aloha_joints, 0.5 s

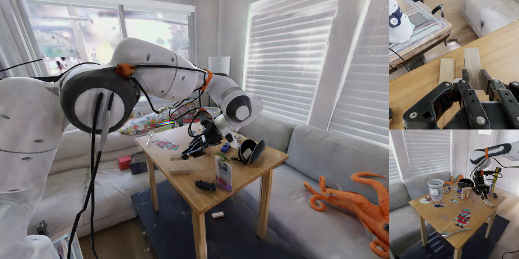R joints -22 31 11 -82 20 66 32, 499 -12 49, -60 52 -60, 66 75 0, 25. Camera 124 -454 402, 64 66 -39, 71 -71 -2
[-0.389, 0.537, 0.185, -1.438, 0.343, 1.160, 0.561, 0.28]

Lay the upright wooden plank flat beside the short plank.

[-0.386, 0.546, 0.184, -1.489, 0.328, 1.230, 0.536, 0.00]
